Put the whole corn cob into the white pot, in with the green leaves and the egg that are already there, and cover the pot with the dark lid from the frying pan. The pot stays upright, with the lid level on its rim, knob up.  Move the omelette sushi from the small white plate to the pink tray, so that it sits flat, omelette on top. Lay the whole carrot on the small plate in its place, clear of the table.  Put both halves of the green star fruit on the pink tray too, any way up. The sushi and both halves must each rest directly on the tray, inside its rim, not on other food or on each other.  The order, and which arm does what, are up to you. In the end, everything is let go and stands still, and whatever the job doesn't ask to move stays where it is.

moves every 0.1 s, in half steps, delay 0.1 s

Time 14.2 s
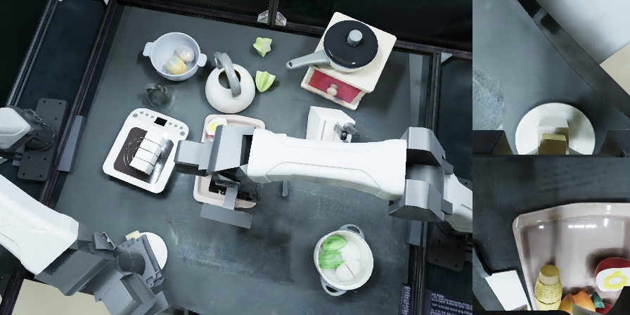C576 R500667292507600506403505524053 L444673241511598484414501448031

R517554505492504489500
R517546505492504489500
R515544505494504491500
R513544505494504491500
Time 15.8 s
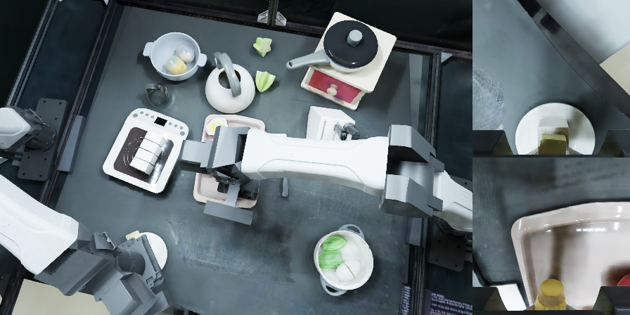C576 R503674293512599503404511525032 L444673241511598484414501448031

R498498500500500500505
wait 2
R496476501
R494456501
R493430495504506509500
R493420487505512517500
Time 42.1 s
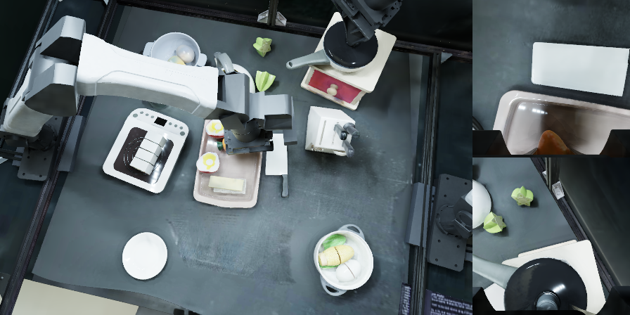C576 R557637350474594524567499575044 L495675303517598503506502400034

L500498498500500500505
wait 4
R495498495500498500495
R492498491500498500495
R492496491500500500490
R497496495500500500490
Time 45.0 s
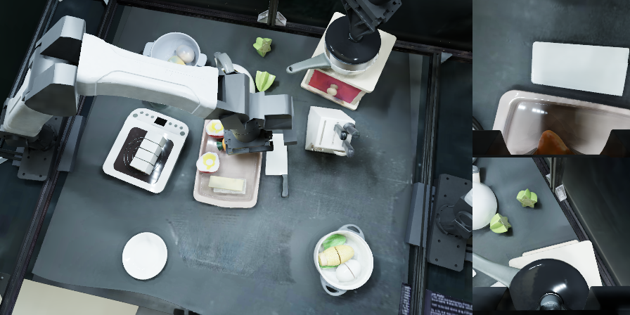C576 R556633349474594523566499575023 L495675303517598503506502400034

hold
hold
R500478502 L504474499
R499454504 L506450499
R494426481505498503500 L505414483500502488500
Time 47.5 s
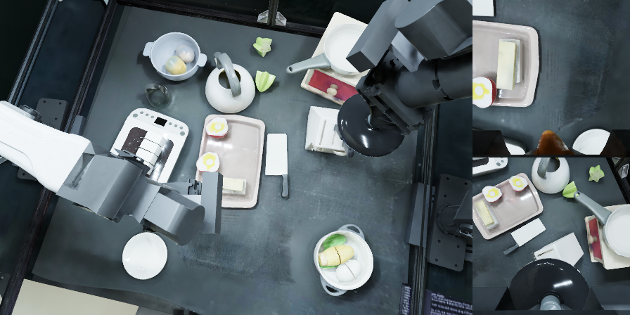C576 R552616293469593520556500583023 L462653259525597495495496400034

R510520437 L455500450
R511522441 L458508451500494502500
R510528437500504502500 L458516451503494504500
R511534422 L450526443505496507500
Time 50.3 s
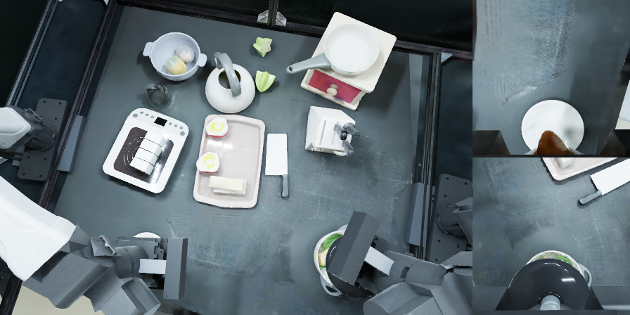C576 R551645238467593516549502587023 L445663239517598500496501400034

R513518505
R513518505
R511512504
R505506503
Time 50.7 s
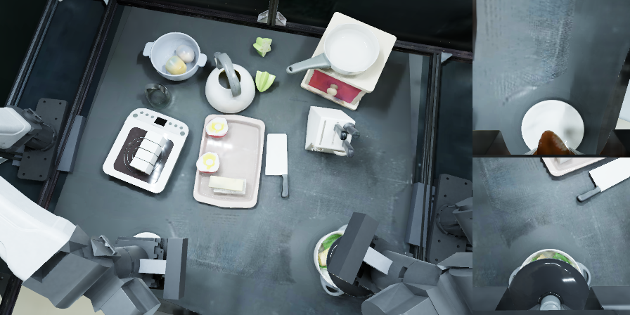C576 R552647238469594517549500587023 L445663239517598500496501400034

hold
hold
hold
R500496500
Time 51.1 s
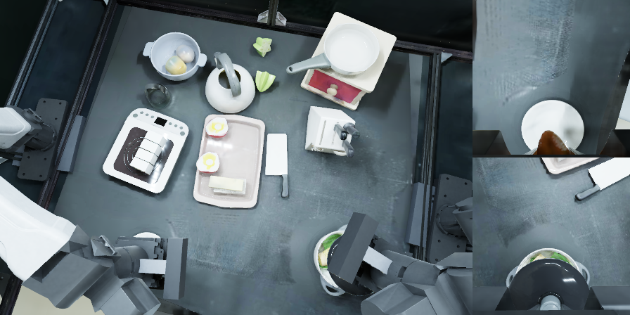C576 R552648238469593518549500587023 L445663239517598500496501400034

R500496500
hold
hold
hold
hold
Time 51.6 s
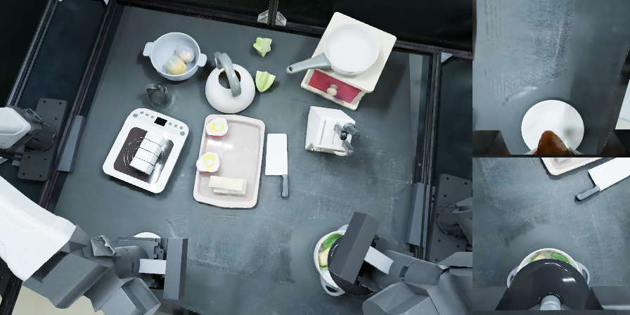C576 R552647238469593517549500587023 L445663239517598500496501400034

R495512503 L500520500
R489522506 L500540500
R491534508 L495556507
R496542509501498494500 L482566520507500507500
R500542510502498491500 L476562523508500509500
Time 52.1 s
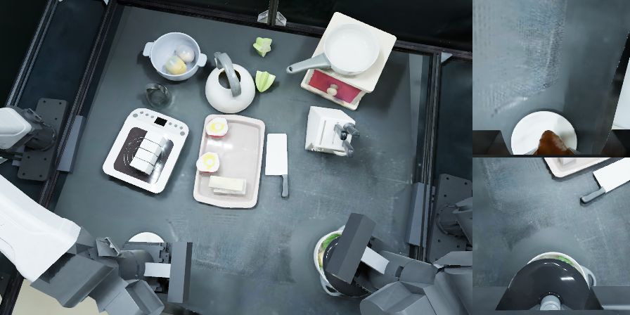C576 R550651238465592516549503587023 L448668236521598497496498400034

R504540509502498491500 L478552523507500507500
R505530505502498491500 L482534520505500507500
R503524505500498492500 L482524520507500507500
R501520504501498494500 L481518518505500507500
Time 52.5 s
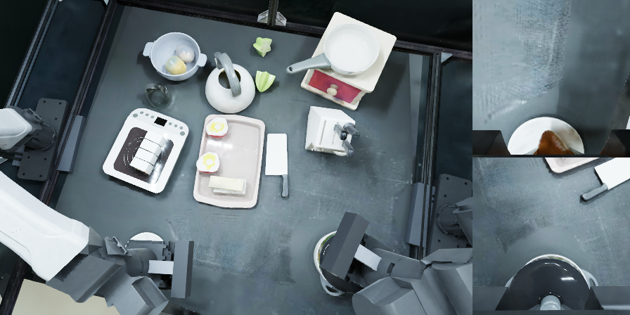C576 R550654238466593517549502587023 L448672237520598498496498400034

R503520504501498494500 L481518518505500505500
R505516505500498492500 L481516518505500505527
R505514505500498492500 L482516520505500505527
R503512504501498494500 L485510515505500505518
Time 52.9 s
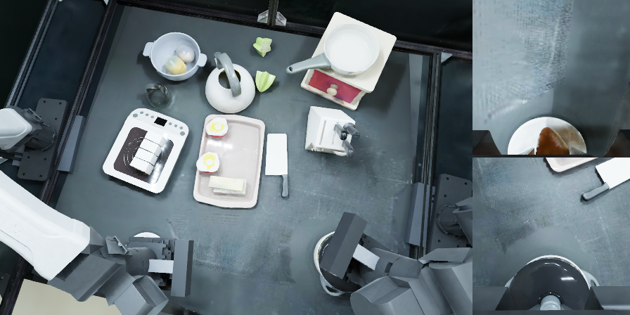C576 R550655238466593517549502587023 L447674237519598498496499400053

R503512504501498494500 L491504508
R503512504501498494500 L497500505
R503510504501500494500 L497500505
R502506500 L496500503
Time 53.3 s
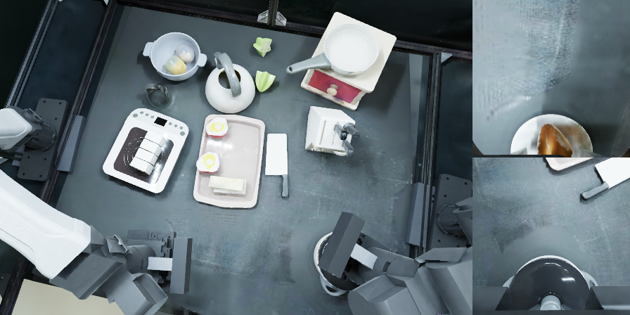C576 R550656239468593518549500587023 L446674239518598500496501400060

hold
hold
hold
hold
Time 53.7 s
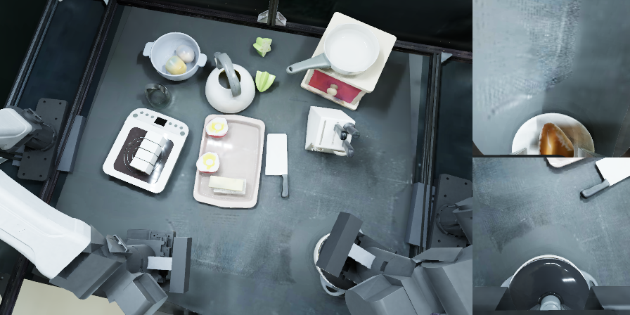C576 R551657239469594517549500587023 L445675239518598500496501400060

L502476500
L502454498
L516426499495500495500
L539398490487498486500
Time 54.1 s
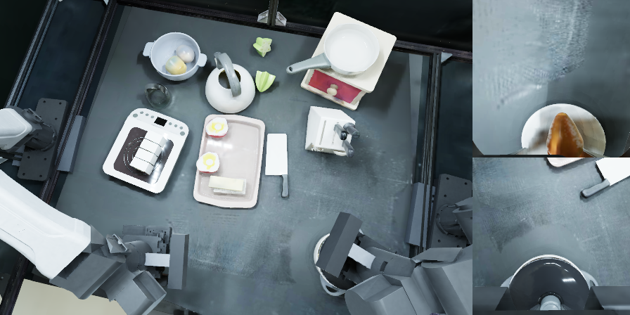C576 R551657239469594517549500587023 L442674243512599506496507400060

L550384486482498481500
L566386503482496479500
L571400520484494479500
L571412537486494480500
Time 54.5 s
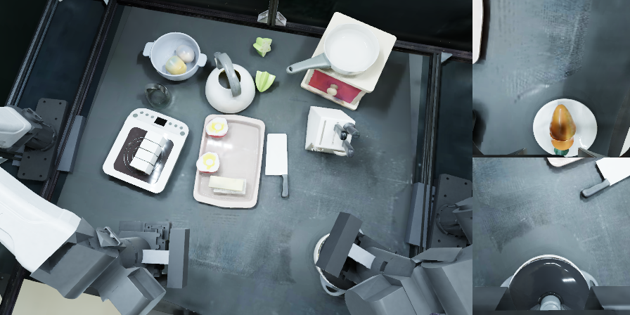C576 R551657239469594517549500587023 L447661245516599503499503400060

L556428525487498484500
L558428527486498482500
L561426531486498480500
L568420544488496480500
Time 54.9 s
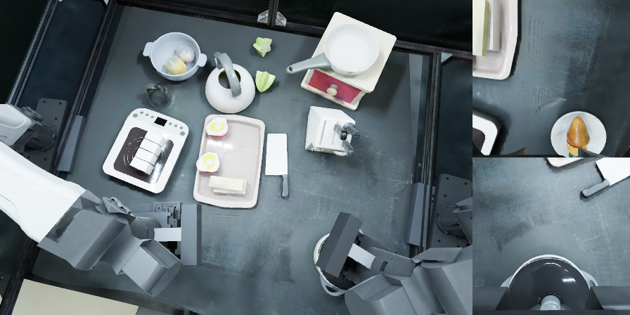C576 R551657239469594517549500587023 L453657252518598502502502400060

L557426531488498480500
L557428531488498480500
L558430537488496480500
L569426547487494478500
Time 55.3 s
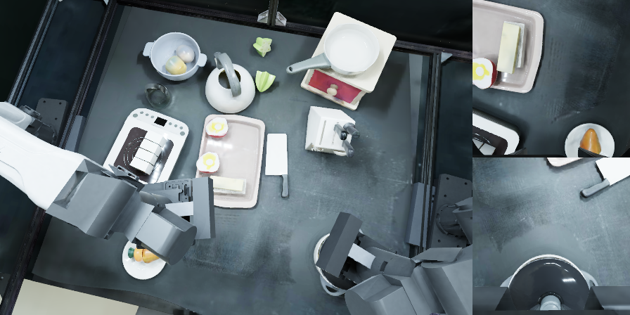C576 R551657239469594517549500587023 L461651260522597501507500400060

L558430537489496478500
L556430538489496478500
L557430542491496477500
L566428554491492475500
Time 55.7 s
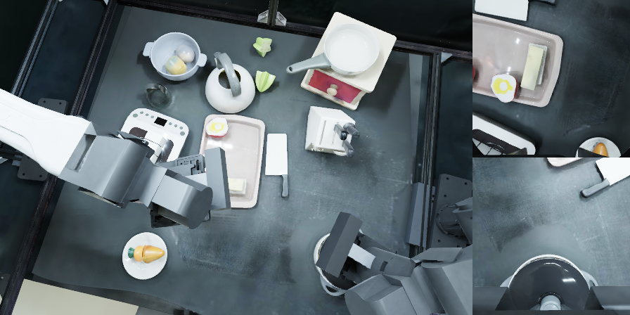C576 R551657239469594517549500587023 L468647269526596501512498401060

L555432542491494477500
L555434542491496477500
L560432545491494477500
L569430558493492475500
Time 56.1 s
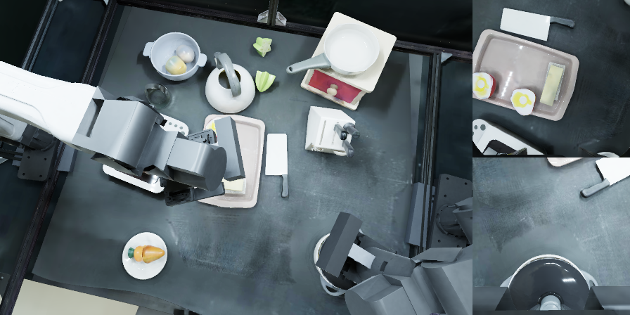C576 R551657239469594517549500587023 L474644278531595501518496402060

L556438546493494477500
L552450547496494480500
L556452548494494481500
L569448562496490478500
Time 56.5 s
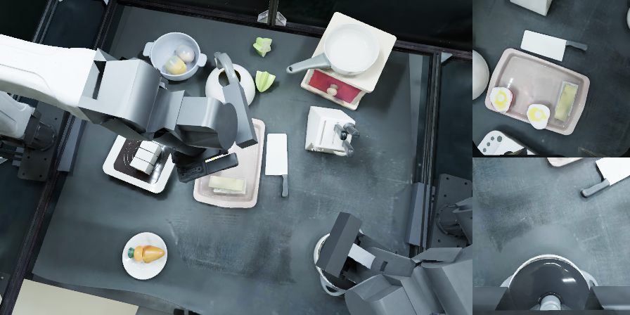C576 R551657239469594517549500587023 L481639287537593502523493403060

L559460549496492482500
L557474550497492486500
L558478554496492489500
L566476566495488487500
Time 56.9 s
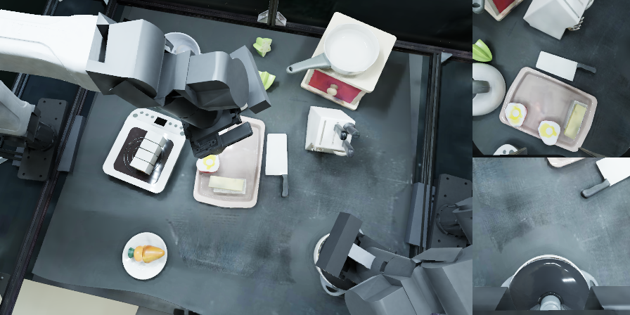C576 R551657239469594517549500587023 L488636296541591504530491405060

L554474555497490486500
L551478553498490488500
L556480556498490488500
L563482569496488489500
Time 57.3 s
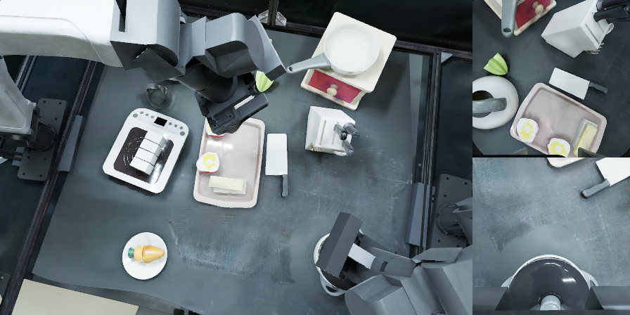C576 R551657239469594517549500587023 L495634306544590507537489408060

L546486558496490491500
L542490559496490493500
L547492560496488493500
L555496571494486491500
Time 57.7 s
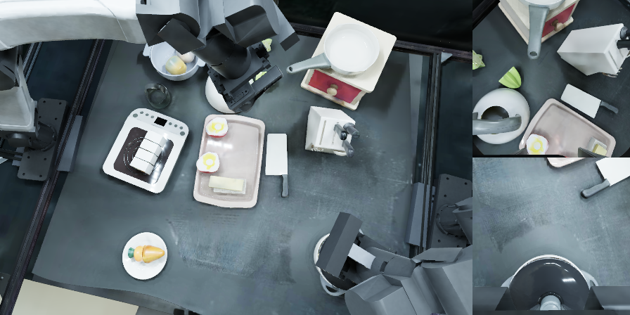C576 R551657239469594517549500587023 L499635315544589509543488411060

L542498559496488493500
L536508558495486495500
L536512558493486495500
L542518567493484495500
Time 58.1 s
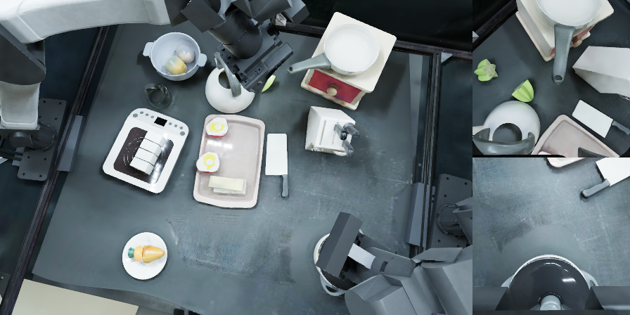C576 R551657239469594517549500587023 L505638327543589511550486415060

L532514557493484495500
L525526552491482498500
L524532546489482498500
L524538546489482498500
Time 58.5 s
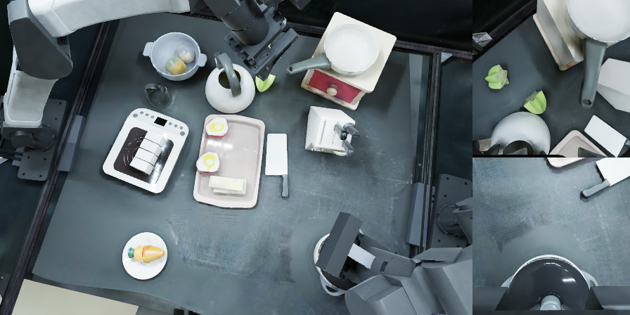C576 R551657239469594517549500587023 L507644336540591512558485420060

L519538543489482498500
L517532533491484498500
L520522520493486495500
L519520513493488495500
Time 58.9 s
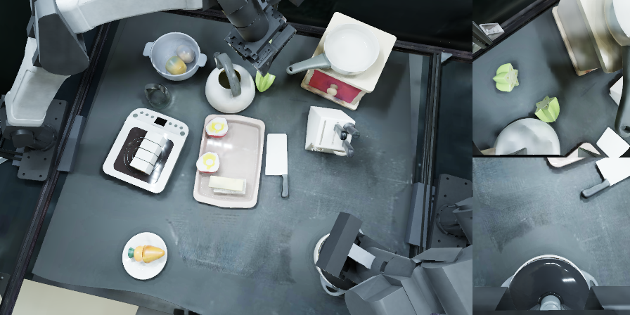C576 R551657239469594517549500587023 L507652341535593511565484425060

L516520511493490497500
L513520514493490497500
L513520514496490499500
L513518514495490497500
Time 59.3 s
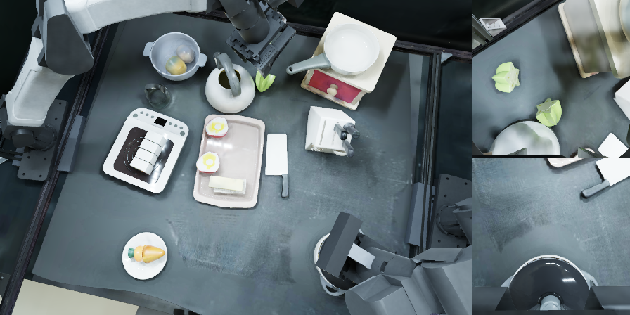C576 R551657239469594517549500587023 L507655342534593511568484428060

L513518512495492497500
L511518514496492499500
L508518511496494499500
L508516511496494499500
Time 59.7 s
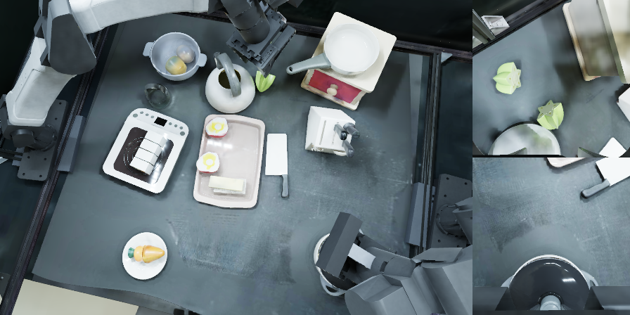C576 R551657239469594517549500587023 L508657343533594511569483430060

L510506508
L509504506
L511504506
L509504506
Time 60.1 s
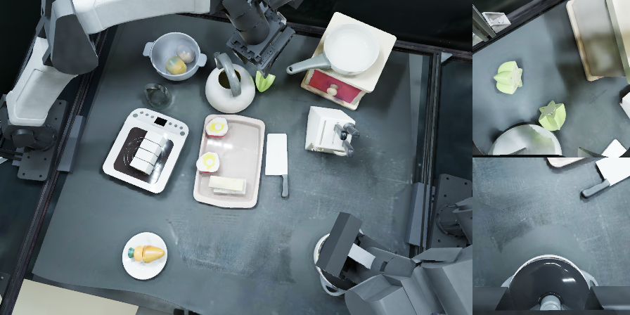C576 R551657239469594517549500587023 L508658343533594510570483431060

L509502506
L509496506
L511492504
L509490502
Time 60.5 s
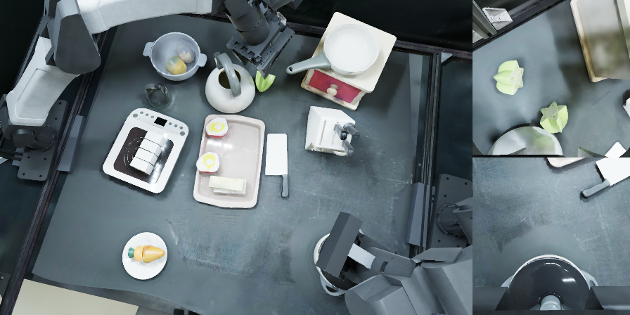C576 R551657239469594517549500587023 L508659343533594510571482432060

L506492501
hold
hold
hold
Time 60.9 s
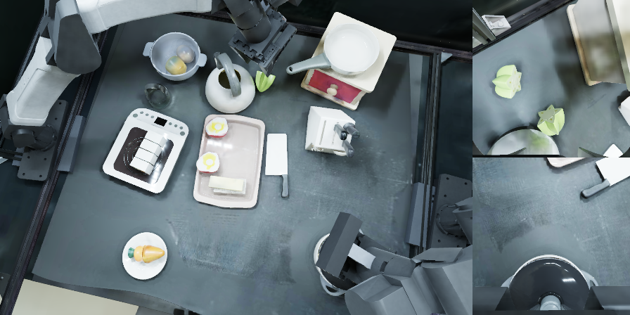C576 R551657239469594517549500587023 L509658344535593510571481432060

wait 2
R496502503500500500507 L504508499503490504496
R495504503 L508514500505478507500
R495504503 L513530504508474509500
R495504503 L516542507508474511500
